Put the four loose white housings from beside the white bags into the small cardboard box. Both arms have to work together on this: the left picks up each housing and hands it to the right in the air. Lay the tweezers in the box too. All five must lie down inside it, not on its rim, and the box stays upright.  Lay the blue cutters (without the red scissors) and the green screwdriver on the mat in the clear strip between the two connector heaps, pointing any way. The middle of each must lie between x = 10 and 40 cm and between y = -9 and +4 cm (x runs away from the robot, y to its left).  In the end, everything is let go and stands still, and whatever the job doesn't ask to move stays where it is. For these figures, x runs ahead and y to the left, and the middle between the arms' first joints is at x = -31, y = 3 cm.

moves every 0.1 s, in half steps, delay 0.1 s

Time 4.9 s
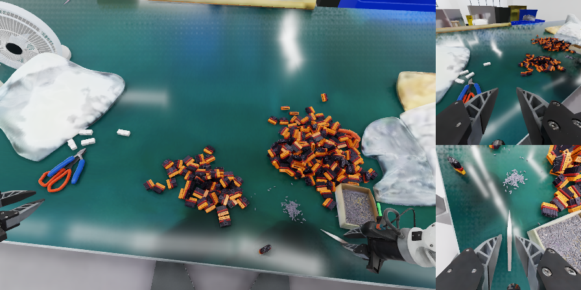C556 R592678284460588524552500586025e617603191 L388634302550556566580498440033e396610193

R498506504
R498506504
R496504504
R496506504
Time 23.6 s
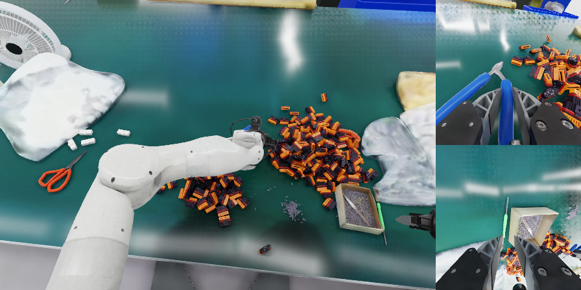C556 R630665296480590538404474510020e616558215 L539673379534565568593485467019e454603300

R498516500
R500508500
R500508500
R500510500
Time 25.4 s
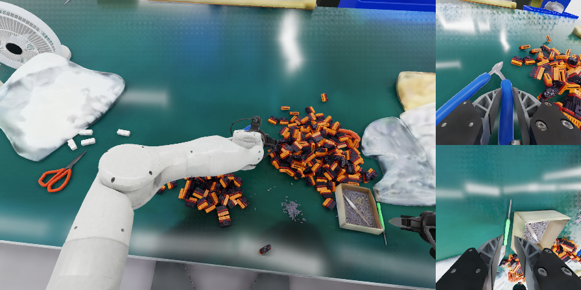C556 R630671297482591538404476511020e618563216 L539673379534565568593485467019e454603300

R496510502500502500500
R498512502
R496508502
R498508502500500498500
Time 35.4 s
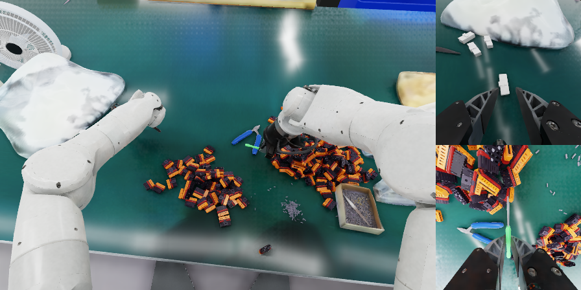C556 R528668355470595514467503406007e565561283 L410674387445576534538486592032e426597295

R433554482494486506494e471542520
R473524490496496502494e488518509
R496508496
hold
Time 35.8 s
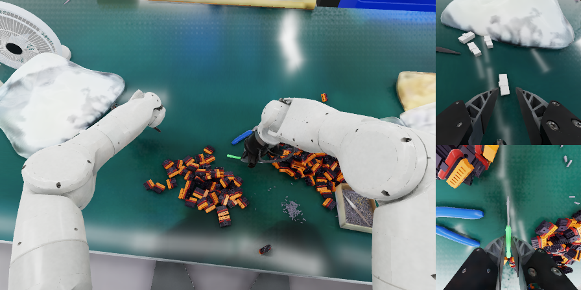C556 R520674353467594509473500404007e560568286 L410674387445576534538486592032e426597295

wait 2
R502510498 L494508500
R502516498 L490516501500502502500
R502520498 L488522499
R502520500 L488524499
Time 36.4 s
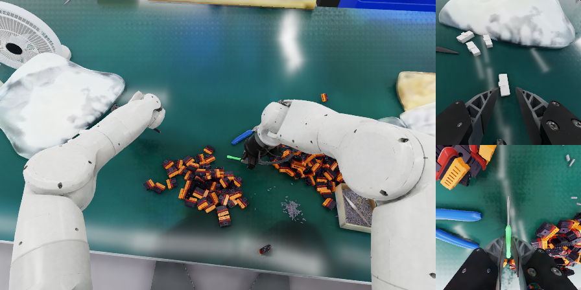C556 R520677353467594509472500404007e560569287 L409676387445576535539486591032e426598295

R502520500 L488522501500502500500
R500520500 L490522503
R500516500 L492518502
R500512498 L494514500
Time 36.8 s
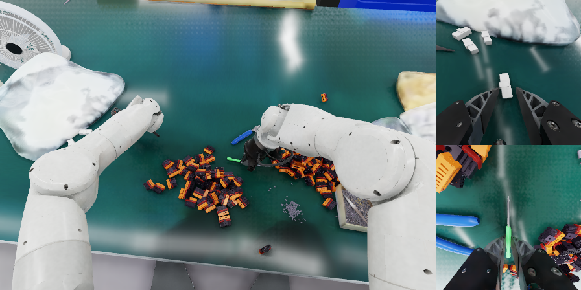C556 R520680353467594509472500404007e560571287 L407680388445576535540486591032e427600295

R502506500502500498520 L498506500500500500468
R502502500502500498520 L498502500500500500468
R500500498500498500515 L498502500500500500481
L498502500502500500481
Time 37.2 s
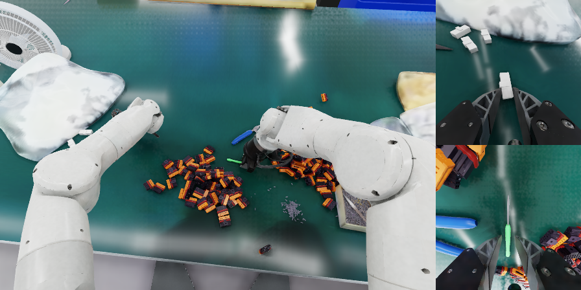C556 R520681353467594510472500404026e560571288 L407681388445576535540487591020e427601295

L498502500502500500481
hold
hold
R504484500 L500484500
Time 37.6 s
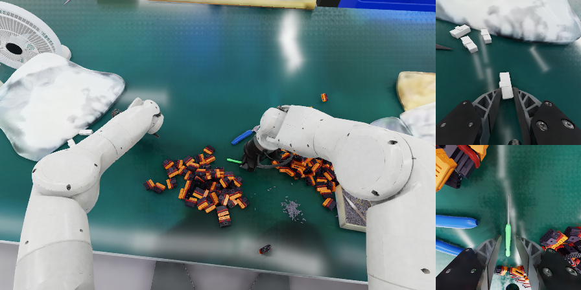C556 R520681353467594510473500404026e560570287 L407681388445576536540486591020e426600294

R506466498500498500500 L502466500500504500490
R524444497504490498514 L516444497502518502490
R542434492506482496514 L528434494504530504490
R550428491508480494508 L533430490506534504490
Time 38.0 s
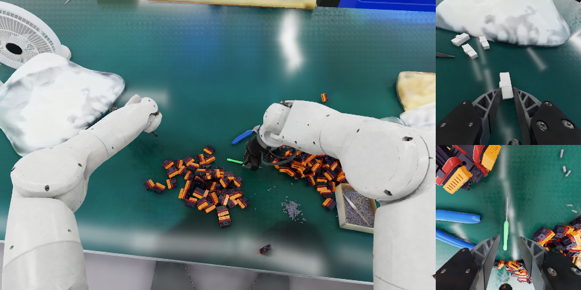C556 R524673350468594508481502402039e562564285 L410672387449575543550486585020e419595292

R550426491508480496500 L535430490506534504490
R548426491508480496500 L535432490504534502490
R550426491508480496500 L538432492504534502490
R547426489508480496500 L536430492506534504490
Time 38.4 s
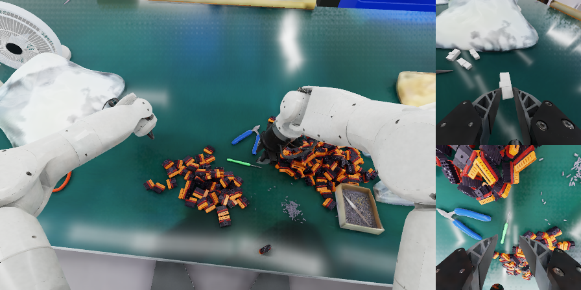C556 R534660347471595507497506400040e565554279 L417659385459572556570485570020e408587284

R547426489508482496500 L535430490506534504490
R547426489508480496500 L535430490506534502490
R547428489508480496500 L535430490506534502490
R547428489508480496500 L533430490506534504490
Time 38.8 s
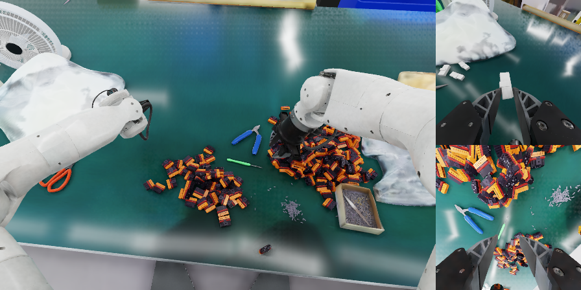C556 R543646344473596507513511401040e569546272 L424645383473569567585485550020e400582277

R547428489508480496500 L533430490506534504490
R547428489508480496500 L533430490506534502490
R547428487508480496500 L535428490506534502490
R547428487508480496500 L533428490506534502490
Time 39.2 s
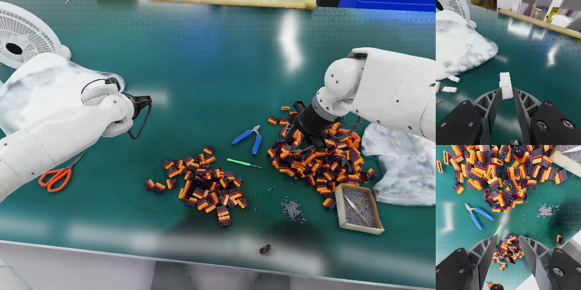C556 R553633341476597507529514405040e573540265 L431632381490567574596486526020e395579269

R547430487508480496500 L535428490508534502490
R538442492508486498500 L526440492506526502490
R528456496506490498500 L520454495504518502490
R514476497e499492490 L510474497504508502490
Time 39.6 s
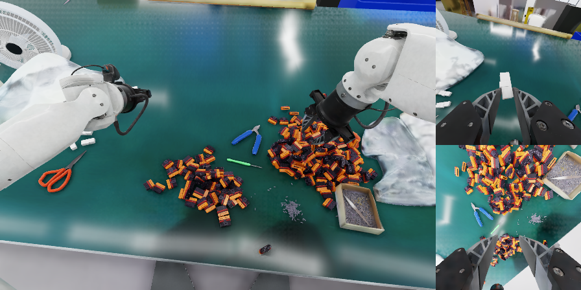C556 R560622339478597508540516410040e575537260 L437621379504564576599487506020e392578265

R506490502 L504490500
L500498500
hold
hold
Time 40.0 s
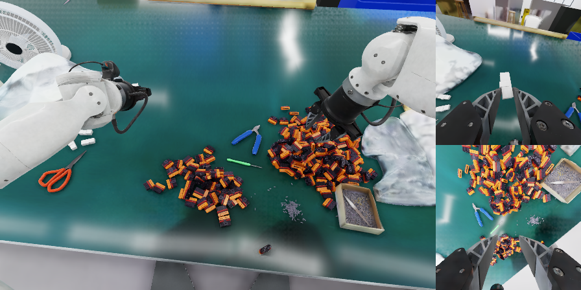C556 R561621339478597508541517410040e575536259 L437620379504563577599487505019e393578265

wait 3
L520496503502506502490e504498506
L573490514506524506490e515496525
L647486519511548511490e533494550
L713492508513566515490e552496571
L765504478511580515490e567502582
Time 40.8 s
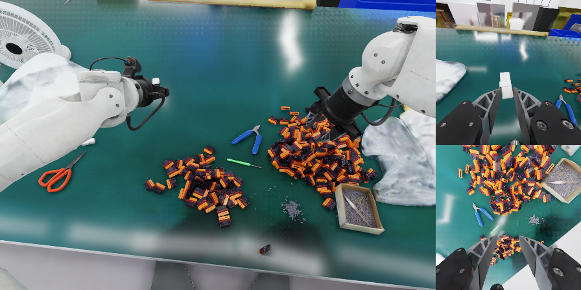C556 R561621339478597508541517410040e575536259 L464617382524558578596496474019e399578273

L795520439509590516490e583514589
L798532396507594512490e591526585
L778540362502590508490e597536576
L737538344500582506490e594542563
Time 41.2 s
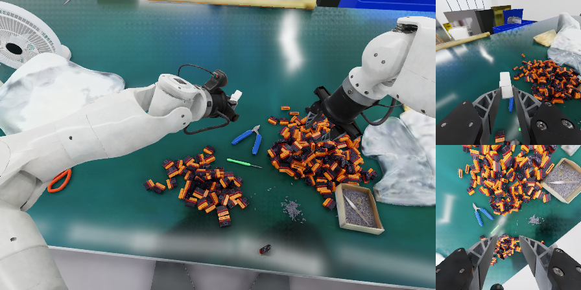C556 R561621339478597508541517410040e575536259 L524622363563558552559507420019e415581289

L687530347498570504490e585544547
L633522376496550502490e568538532
L578512423498528500490e543524518
L528504470498510498490e516510507
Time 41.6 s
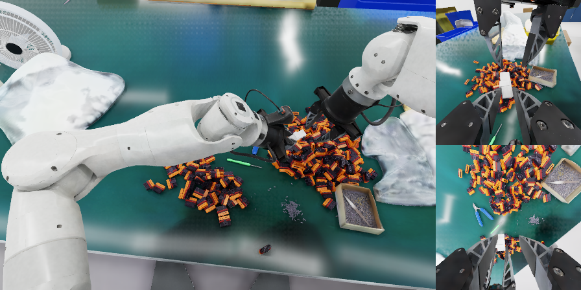C556 R561621339478597508541517410040e575536259 L553626337576560524525508403019e428587296

L506500494
hold
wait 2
R498506498502500502491
R496510498502500504491
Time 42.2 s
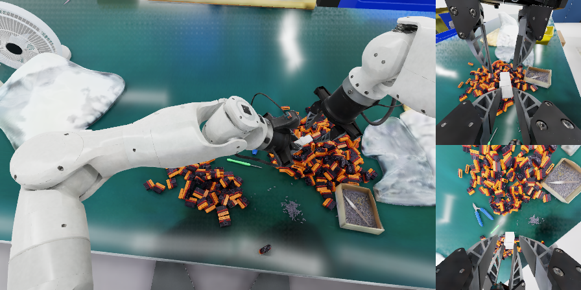C556 R561621339478597509541518410036e575536259 L554626336577559523524507403019e430588297

R498512496500500504494
R500512498
R502512498502502502500
R500512498
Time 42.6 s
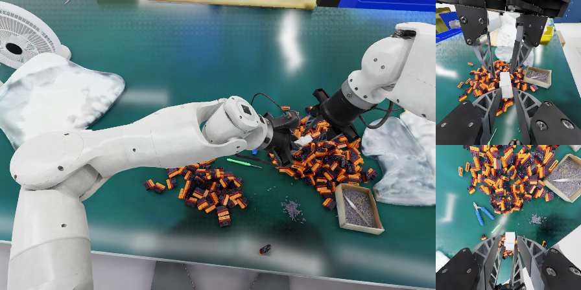C556 R560623339476596510540520411031e576536259 L554626336577559523524507403019e430588297

R502512496
R500510498
R502506498500500500470
R502504500500500500470
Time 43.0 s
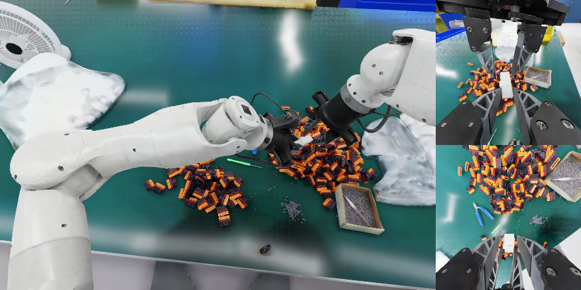C556 R560624338476596511540520411017e576536259 L554626337577559524524507403019e430588297

R500502500500500500484
R500502500500500500484
R500502500500500500484
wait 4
L500500500500502500516
L500500500500502500516
L500500502500500500512
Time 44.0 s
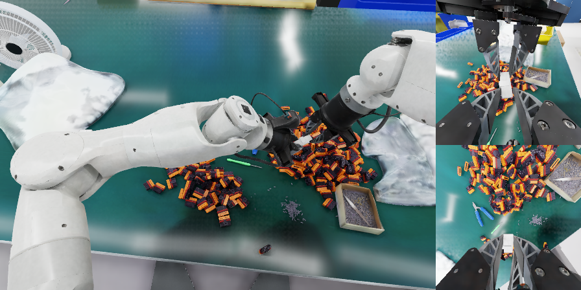C556 R560625338476596511540520411017e576536259 L554626336577559522523506403032e430588297

L498500504
hold
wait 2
L486492499
L474482494
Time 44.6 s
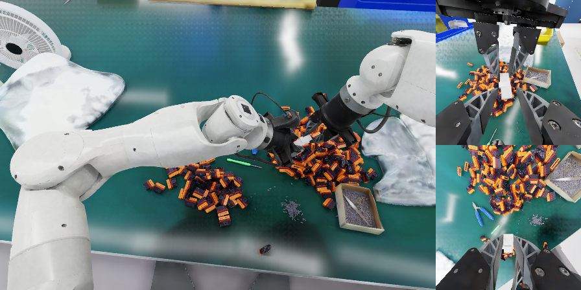C556 R560625338476596511540520411017e576536259 L553626337577560523524507403033e428588296

L463468486
L457462482
L471474490
L492490496
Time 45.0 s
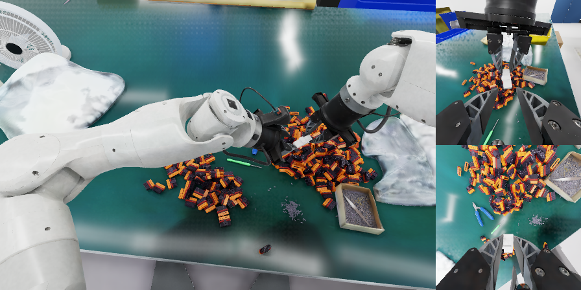C556 R560625338476596511540520411017e576536259 L546620335577559523524507403033e423586294

L502500496
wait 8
R526512500500510502490e514506499
R596548496500534508490e547516489
R677600476501564512490e587534477
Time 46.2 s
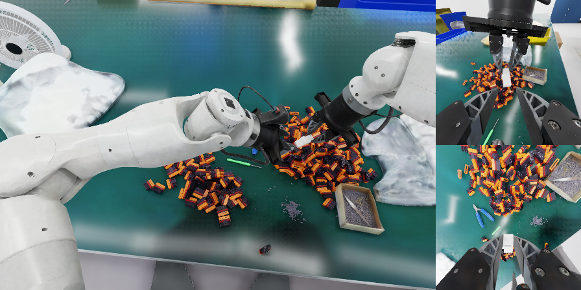C556 R567628339475596515530522407017e582538257 L546620334577559523524507403033e422586294

R725650435499582512490e610550464
R716672393495582512490e612560455
R669662376490568509490e594558458
R600614402492544506490e560544468
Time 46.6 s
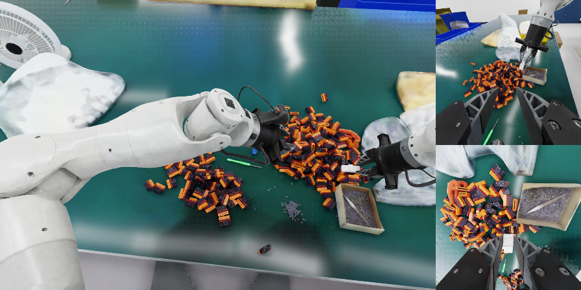C556 R611658323481595526476521405017e598546251 L546620334577559523524507403033e422586294

R533550452496516504490e525520487
R503512488
hold
hold
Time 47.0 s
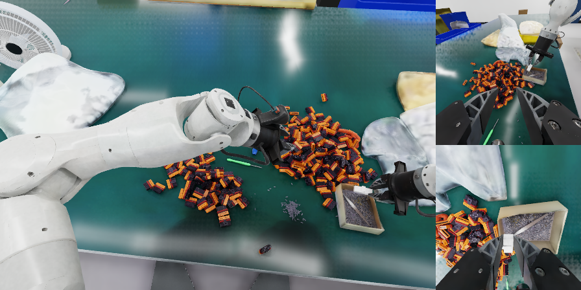C556 R615664317481595526469519407017e603550248 L546620334577559523524507403033e422586294

hold
L498502504500498500500e500500500
L493506520496492496500e498500500
L487514545492482494500e498502498
L474524576488470493500e498502498
L462534596483462489500e496504498
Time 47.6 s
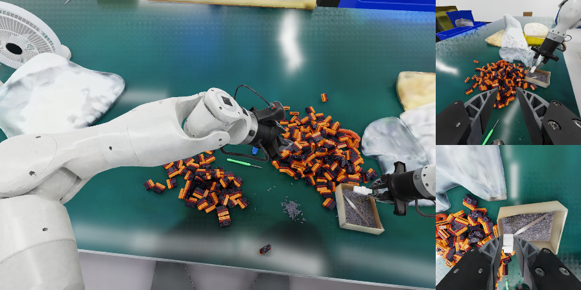C556 R615665317481595526469519407017e603550248 L544622341577558528534500406033e422586294

L443546618479454487500e494504498
L418558635477444487500e494506496
L390568649479434489500e494506496
L359580655479426491500e492506496
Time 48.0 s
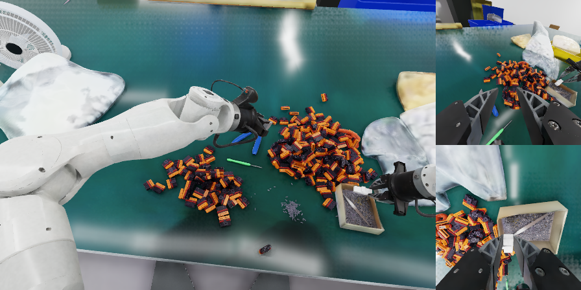C556 R615665317481595526469519407017e603550248 L530633367568556547566481427033e421587293

L325588653478418493500e492506496
L290594643478410495500e492508496
L261596622482406497500e492508496
L237596592482404501500e490506495
